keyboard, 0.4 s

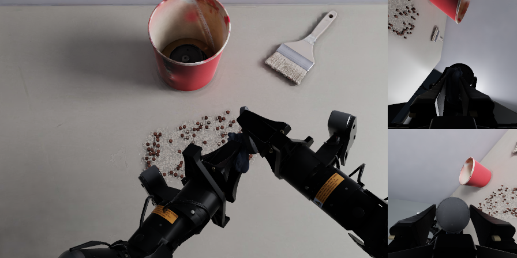R 87 584 253, -66 20 72, 34 94 4, 74. L 57 599 216, 59 17 79, -27 -88 40, 25. Camera 850, -1 92 40, 100 1 0

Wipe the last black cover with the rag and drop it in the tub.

R> a2 f15 s13 i6 q5 l9 x42 L> a15 f20 w7 i4 e11 j6 x25
